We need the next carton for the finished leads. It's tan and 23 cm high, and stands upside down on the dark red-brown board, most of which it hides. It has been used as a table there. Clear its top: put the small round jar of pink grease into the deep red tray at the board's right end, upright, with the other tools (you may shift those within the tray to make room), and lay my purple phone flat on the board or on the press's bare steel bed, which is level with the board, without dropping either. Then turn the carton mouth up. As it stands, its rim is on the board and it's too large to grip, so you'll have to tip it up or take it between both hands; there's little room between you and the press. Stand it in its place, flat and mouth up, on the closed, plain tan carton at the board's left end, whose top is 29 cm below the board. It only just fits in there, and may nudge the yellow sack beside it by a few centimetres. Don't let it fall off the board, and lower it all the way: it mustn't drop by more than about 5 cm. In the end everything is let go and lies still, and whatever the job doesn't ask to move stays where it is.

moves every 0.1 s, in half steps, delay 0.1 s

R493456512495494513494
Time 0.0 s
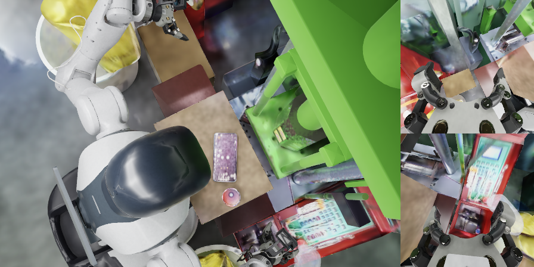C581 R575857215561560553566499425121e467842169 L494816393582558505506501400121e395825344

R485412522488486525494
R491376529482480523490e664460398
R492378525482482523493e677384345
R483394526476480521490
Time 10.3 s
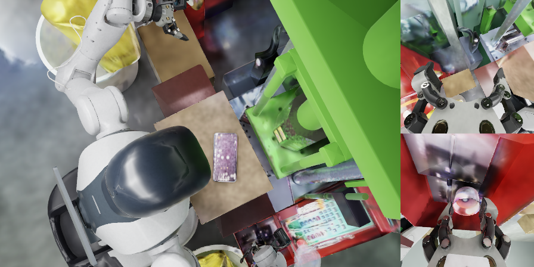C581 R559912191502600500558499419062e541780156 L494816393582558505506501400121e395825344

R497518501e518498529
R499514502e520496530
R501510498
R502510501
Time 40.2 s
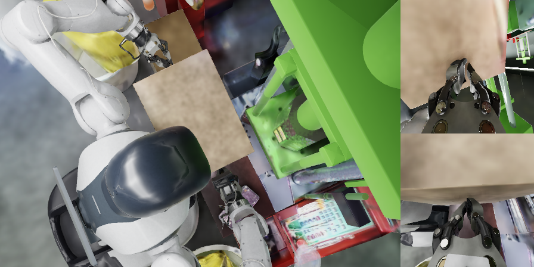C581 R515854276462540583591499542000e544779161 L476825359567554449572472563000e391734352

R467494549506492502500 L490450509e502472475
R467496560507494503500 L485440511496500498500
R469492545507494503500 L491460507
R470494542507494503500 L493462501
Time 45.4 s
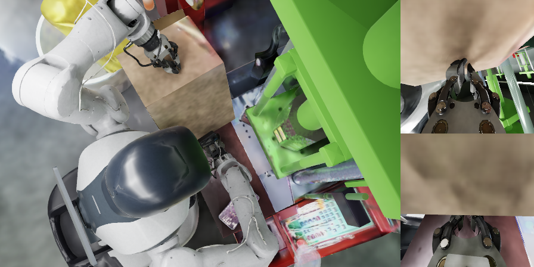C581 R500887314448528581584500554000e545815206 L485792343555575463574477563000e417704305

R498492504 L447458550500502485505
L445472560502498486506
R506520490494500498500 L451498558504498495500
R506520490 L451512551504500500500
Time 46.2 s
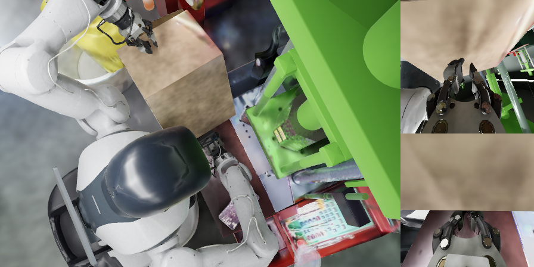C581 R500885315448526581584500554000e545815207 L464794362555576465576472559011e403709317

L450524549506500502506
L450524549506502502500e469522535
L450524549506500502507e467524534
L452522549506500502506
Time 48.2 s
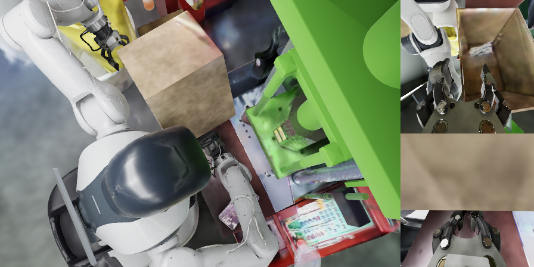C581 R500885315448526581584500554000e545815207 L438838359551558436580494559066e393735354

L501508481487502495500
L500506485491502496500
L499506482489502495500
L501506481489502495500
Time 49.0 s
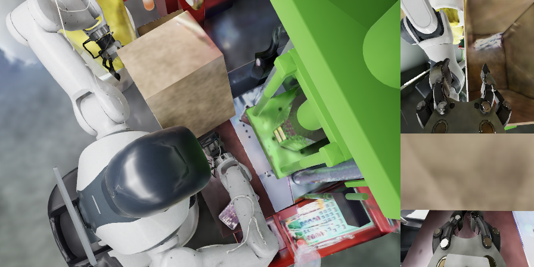C581 R500885315448526581584500554000e545815207 L439840352552545427582498557066e394742359

L500504489494500498500
L501504492494500498500
L500502496
hold
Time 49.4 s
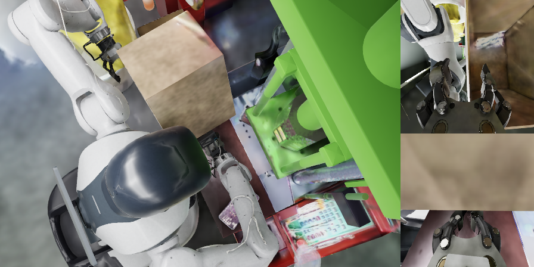C581 R500885315448526581584500554000e545815207 L439841350552542426582499557066e394743361

hold
hold
hold
hold
hold
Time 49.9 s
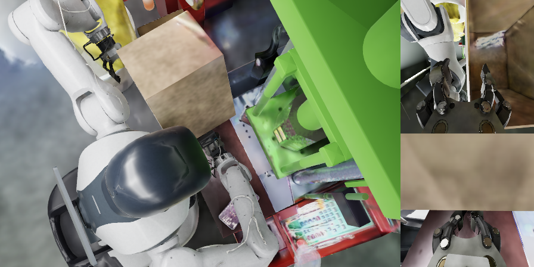C581 R500885315448526581584500554000e545815207 L439841350552542426582499557066e394746362

L518516482489506495491
L538532466480512492491
L538530466480510490494
L533524462481504488481
L533522451477502486482
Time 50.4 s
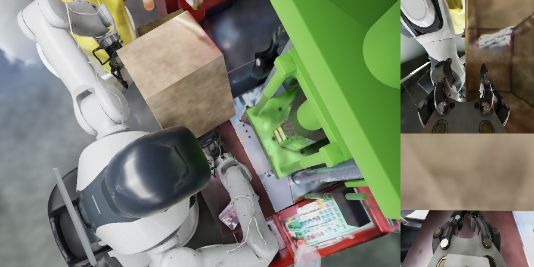C581 R500885315448526581584500554000e545815207 L446846343550528418585500552051e396755367

L521514463484500491488
L511506483494500498485
L507504488500500500487
L508502490500500500465
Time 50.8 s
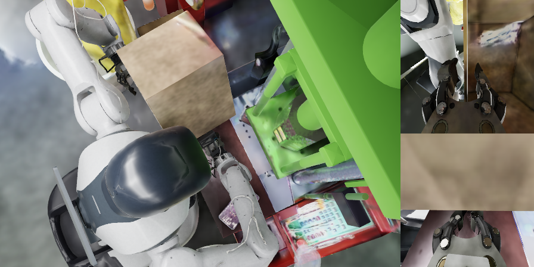C581 R500885315448526581584500554000e545815207 L449848337550520416586501552029e397760369

L504500495500500500472
L502500501500500500485
hold
hold
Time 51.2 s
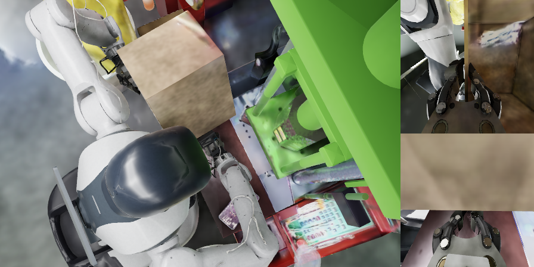C581 R500885315448526581584500554000e545814205 L449848337550520416586501552005e397760369

hold
R513498473500500500514
R526496446500500500508
R529500451499502497506
R530496452499502497522 L501498503509500506496
R530490441500500500523 L500496506518498509496
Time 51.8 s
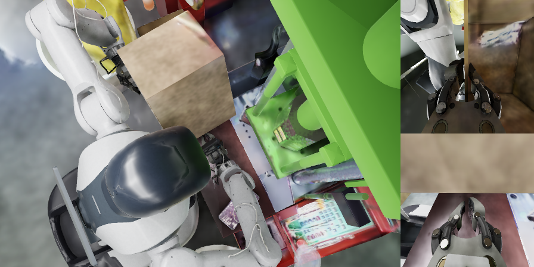C581 R503884306448526581584500554015e547812198 L449848337550522416586501551005e396759369

R539490432500500500515e504484432 L497496512521498511496
R529494456e501492451 L497496507514498508496
R528478464500502500531 L499498508514500508496
R523462455500500500531 L498500510517500511496
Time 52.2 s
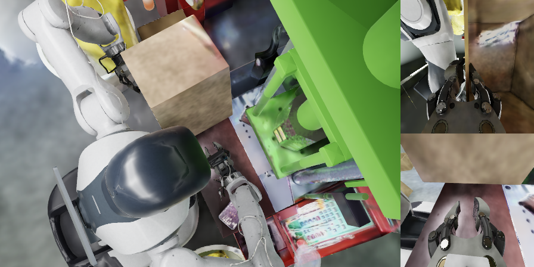C581 R508882295447525581584500555040e548808188 L449848338549535420585500552006e395752365

R533454446499502497520 L498500516521500513496
R522472466 L498500510514500508496
R516466476501500498531 L498496510514500508496
R511456479500500500531 L499494513516502509496
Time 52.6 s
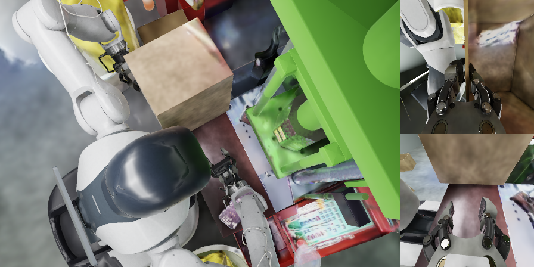C581 R512874288447526581584500554070e548802179 L449849341545548424586501552006e394746362

R517454479501502498520e493476454 L500492515516502509496
R514462482e492484460 L503492510513500505496
R511474489 L501494507509500504496
R507474494500500500531 L499476519518502509496
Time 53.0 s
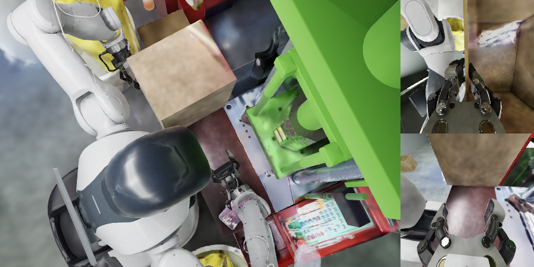C581 R513867284448526581584500554090e547798173 L449848343542556429586501551005e393740358

R506468496500500500531 L499456530528502516496
R507478499501500498520 L499466523522500509496
R506492500 L501486507506500500496e505478487
L503496497e508494501
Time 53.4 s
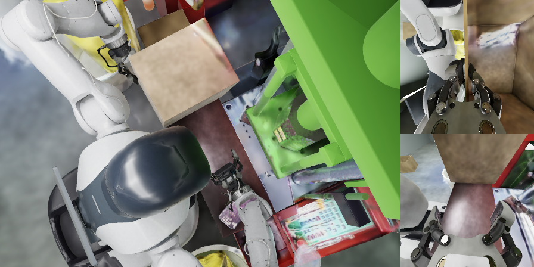C581 R514863284448525581584499554120e547796171 L448843347537568436586501551005e393734353

L503496497
L504496500
L504496500
L503496499
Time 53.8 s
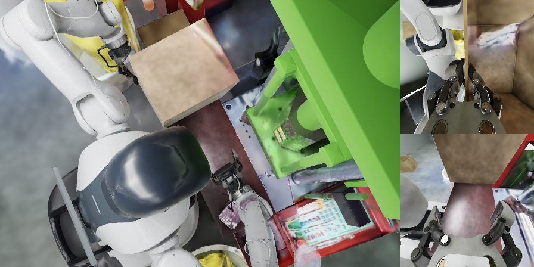C581 R514863284448526581584499554120e547796171 L448843347537567436586501551005e393733353

hold
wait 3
L500486511515500506496
L499474523528502511496
L501468530533502514496
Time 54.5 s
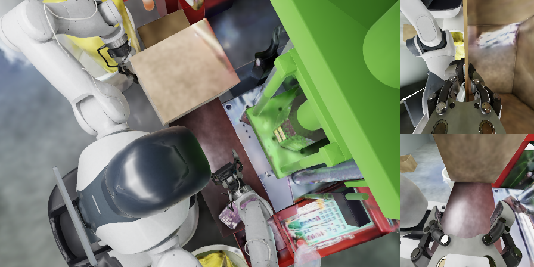C581 R514863284448526581584499554120e547796171 L448840349534574442586500550005e393729348

L502468527533502514496
L503468525533502515496
L503468525533502515496
L501476535533504515496e536454454
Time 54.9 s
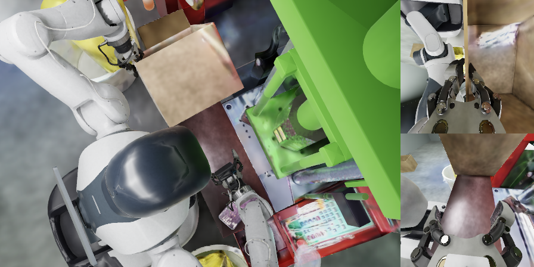C581 R514863284448526581584499554120e547796171 L448834355524589461587498549005e395720338

L498482542533506515496e547456463
L486490557529506518496
L483494569524506514496
L486496557518504509496
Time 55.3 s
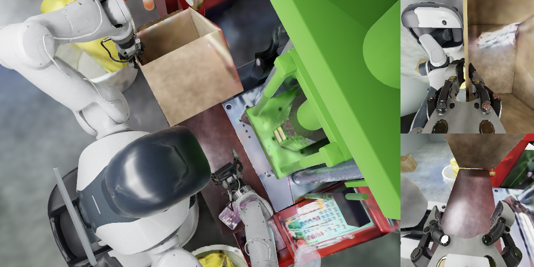C581 R514863284448526581584499554120e547796171 L446831366514597478589497545005e401714332

L483498558516504509496e527490507
L479500567516504509496e531492513
L475500578518502509496
L478500575519502508496
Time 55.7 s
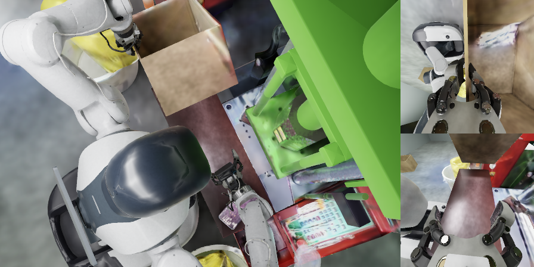C581 R514863284448526581584499554120e547796171 L443831376509599487590497543005e405713334

L480502576519504508496
L479502573516504509496
L479508573518502509496
L480514576521502511496
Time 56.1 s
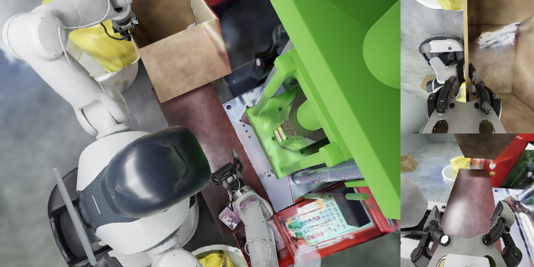C581 R514863284448526581584499554120e547796171 L439832392503600500592497540005e407714339

L482514566520502510496
L481522562522502509496
L482530566526502511496
L483528552520500510496
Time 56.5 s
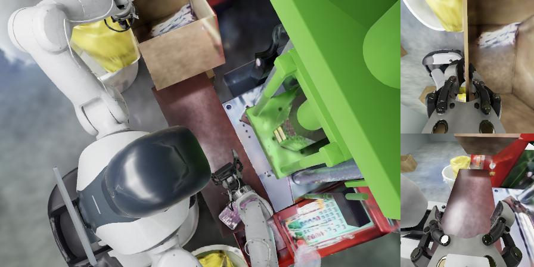C581 R514863284448526581584499554120e547796171 L435836406496599516592497538005e409717344

L486528544520500510496
L488526545522500509496
L490526535519500508496
L493518523513500505496
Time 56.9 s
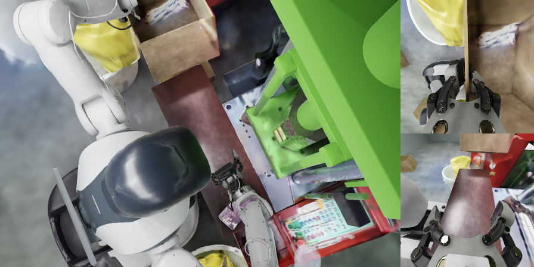C581 R514863284448526581584499554120e547796171 L433841414491595529592497538005e410720349

L497516512520498510496
L500518504527498513496
L504516495516500509496
L504510491511500505496
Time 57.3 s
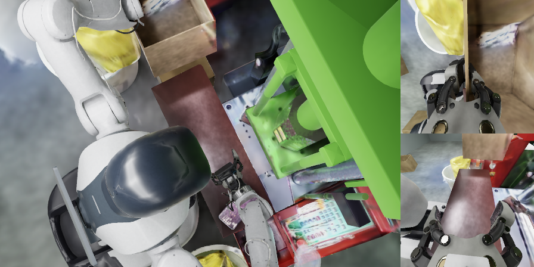C581 R514863284448526581584499554120e547796171 L433844414484590540592498540005e411722352

L503502499513498505496
L502504494510500506496
L502504494510500506496
L504504495511500505496
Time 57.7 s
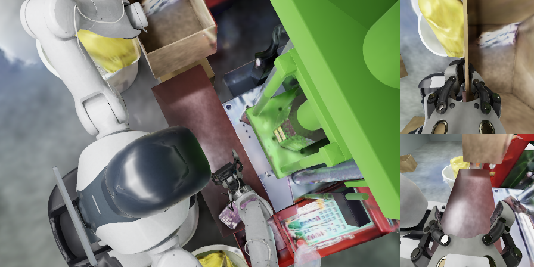C581 R514863284448526581584499554120e547796171 L433845413481586547591498541005e412723354

L504504495511500505496
L503502497509500504496
L502500501506500502496
L500498504
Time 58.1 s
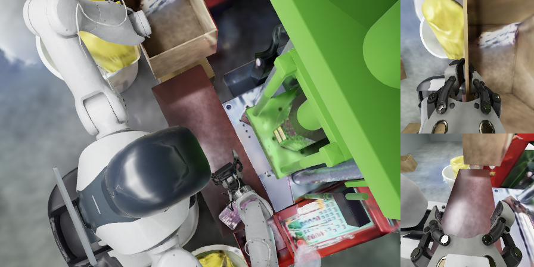C581 R514863284448526581584499554120e547796171 L434846411479584551591498541005e412724355

L497496507
L497496507
L497496507
L500496506
L500498504
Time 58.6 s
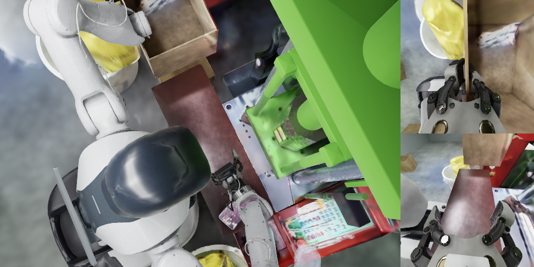C581 R514863284448526581584499554120e547796171 L434846412479583551591498541005e412724356

hold
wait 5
L498514499
L497530497499502497496
L498544495
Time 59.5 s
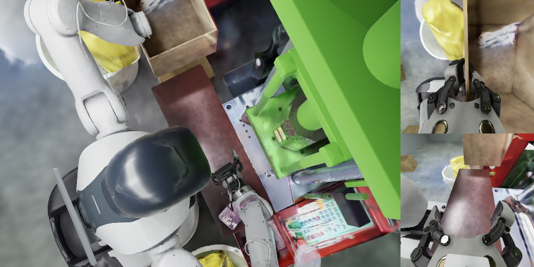C581 R514863284448526581584499554120e547796171 L434847413479583552591497540005e412726357

L496548494
L497554497496498500496
L502558496493500497496
L501562498493500497496
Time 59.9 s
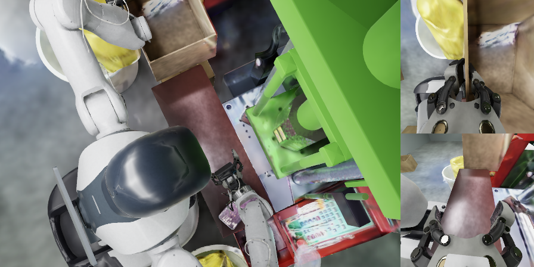C581 R514863284448526581584499554120e547796171 L434858412481584550592497540005e412734364

L500564496494500498496
L499570493
L500574494500500500496
L500554494
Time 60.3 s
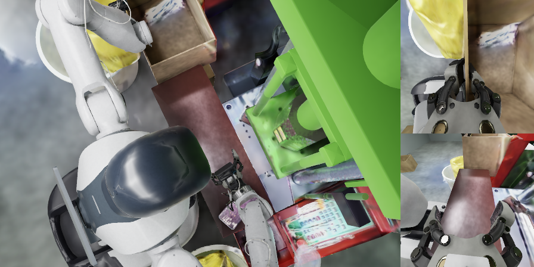C581 R514863284448526581584499554120e547796171 L434872412481585549592497540005e410746370

L500554494502498501496
L503562497
L502566490499500502496
L500566494
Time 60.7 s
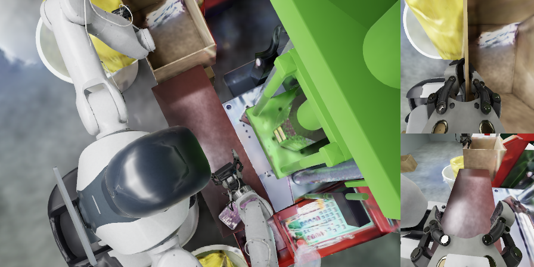C581 R514863284448526581584499554120e547796171 L434883411480584550592498540005e407761374

L503570499
L500570494501498498496
L500570494
L496576490
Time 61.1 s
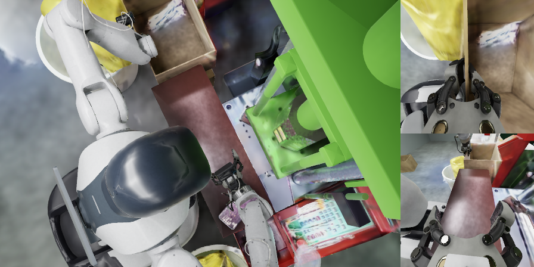C581 R514863284448526581584499554120e547796171 L435896412481583552592497540005e402777373

L499572493
L500570494500498500496
L500566496e488582471
L500560494e492570473
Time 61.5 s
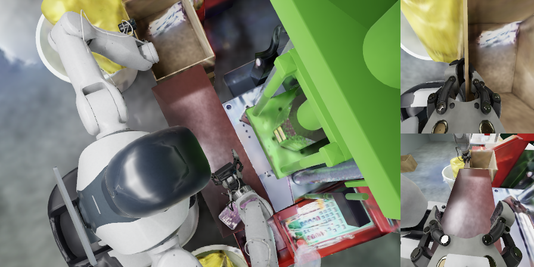C581 R514863284448526581584499554120e547796171 L434908412480583552592497540005e400791370

L500546494
L500536494
L502530496
L502526496
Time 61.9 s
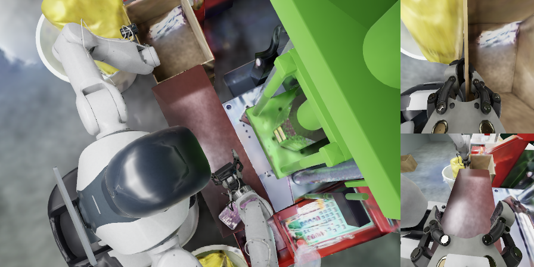C581 R514863284448526581584499554120e547796171 L434918411480583552591497540005e399802366

L502522496
L502518494
L502514494
L502512494
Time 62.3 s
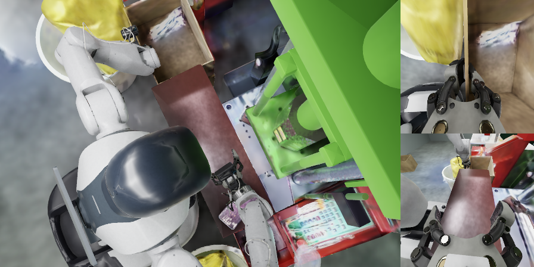C581 R514863284448526581584499554120e547796171 L434921411480583552591497540005e400805365

L502512496
L503514497
L503512497
L502508494
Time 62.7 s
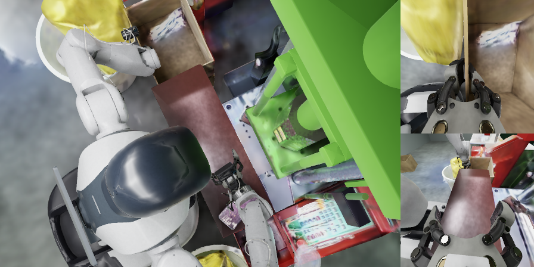C581 R514863284448526581584499554120e547796171 L434923412480583552591497541005e400807364

L503504493
L503504493
L503504493
L503504493
L503502493
L504502495
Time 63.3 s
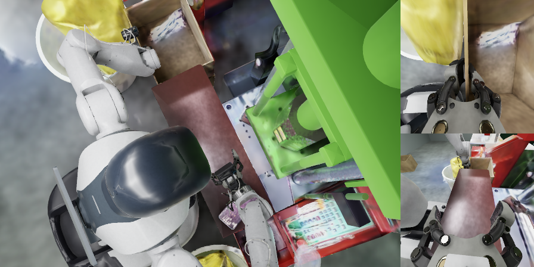C581 R514863284448526581584499554120e547796171 L434923411480583552591497541005e400807364

hold
hold
hold
hold
L499500502500500500527
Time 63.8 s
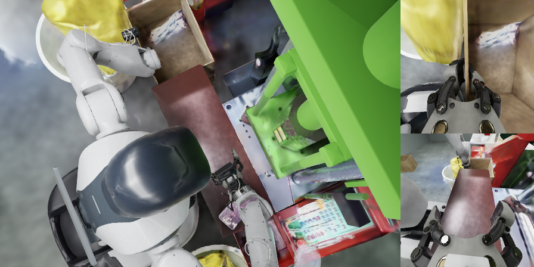C581 R514863284448526581584499554120e547796171 L434924411480583552591497541005e400807364

L499500502500500500527
L497500501499500502521
L498500499499500502505
hold
